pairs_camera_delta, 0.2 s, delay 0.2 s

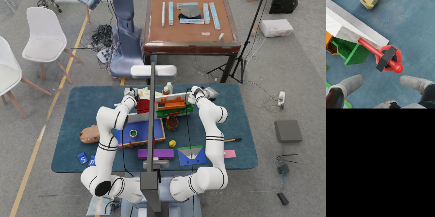R 263 -60 1278, -33 40 85, 69 -51 51, 53, tips 0 89 132, -12 135 153, -15 79 83, -30 81 74, -49 81 77. L -168 -39 1230, 37 58 72, -11 -75 66, 3, tips 1 97 111, 26 105 139, 27 71 84, 38 80 72, 51 86 60. Camera 1290, 0 -52 -85

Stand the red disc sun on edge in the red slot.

R: position x=+0 y=+0 z=+0 rotation rx=+0.0 ry=+0.0 rz=+0.1 grip=+8 thumb thumb_x=+0 thumb_y=+0 thumb_z=+0 index index_x=+0 index_y=-1 index_z=+0 ring ring_x=+0 ring_y=+0 ring_z=+0 little little_x=+0 little_y=+0 little_z=+0 | L: position x=-1 y=-2 z=+5 rotation rx=+0.5 ry=-0.8 rz=+0.7 grip=-3 thumb thumb_x=+0 thumb_y=+0 thumb_z=+0 middle middle_x=+0 middle_y=+0 middle_z=+0 ring ring_x=+0 ring_y=+0 ring_z=+0
